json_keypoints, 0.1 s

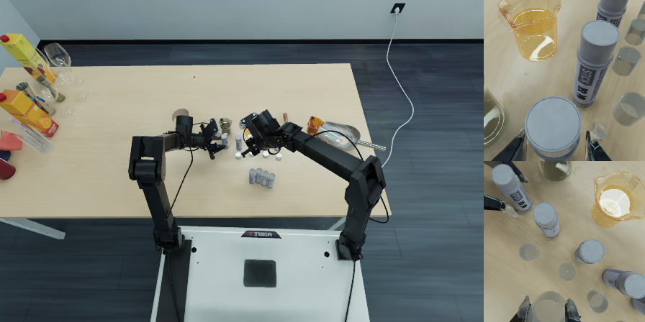R 348 27 135, 41 35 -84, 64 -77 -1, 25. L 408 151 44, 29 -81 -51, -94 -35 2, 41. Camera -159 45 957, 47 3 -88, 3 -100 -1
{"right": {"points": [299.3, -14.6, 236.3, 333.8, 44.7, 135.3, 362.6, 10.2, 134.9]}, "left": {"points": [373.4, 247.9, 105.3, 379.9, 140.6, 44.0, 437.0, 161.8, 43.1]}}

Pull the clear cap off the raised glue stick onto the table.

{"right": {"points": [295.8, -7.1, 233.7, 346.1, 37.6, 133.9, 356.8, 20.8, 133.7]}, "left": {"points": [371.1, 257.8, 126.7, 375.2, 149.4, 66.3, 435.1, 171.1, 64.9]}}
